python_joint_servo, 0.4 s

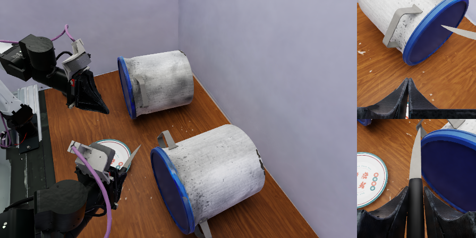R joints 0 57 52 -16 -44 -14, 305 -196 271, 69 68 -26, 70 -71 0, 17. L joints -46 80 73 -9 -4 -10, 319 -6 303, 73 -64 -26, -62 -77 17, 0. Camera 319 -508 786, 26 60 -75, 92 -40 0
right.servo_j([-0.004, 0.999, 0.911, -0.275, -0.763, -0.245])
right.gripper.move(0.017)
left.servo_j([-0.801, 1.389, 1.270, -0.155, -0.070, -0.181])
left.gripper.move(0.000)

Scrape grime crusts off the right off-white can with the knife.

right.servo_j([-0.026, 1.143, 1.183, -0.451, -0.490, -0.156])
right.gripper.move(0.000)
left.servo_j([-0.784, 1.445, 1.315, -0.122, -0.045, -0.185])
